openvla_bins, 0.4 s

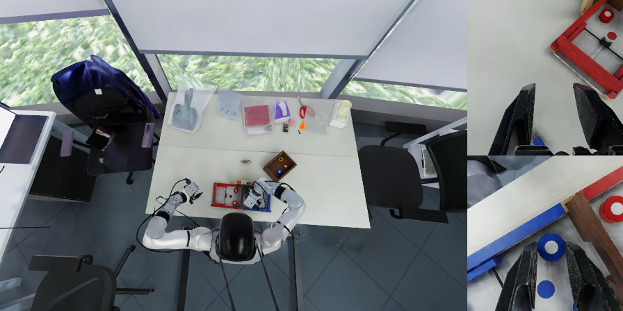R 80 264 1070, -34 70 63, -81 -56 18, 25. L -182 183 1024, 55 -17 82, 61 75 -25, 37. Camera 1122, 1 -32 -95

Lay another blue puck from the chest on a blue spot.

128 128 128 128 127 130 122 128 128 128 128 128 128 115
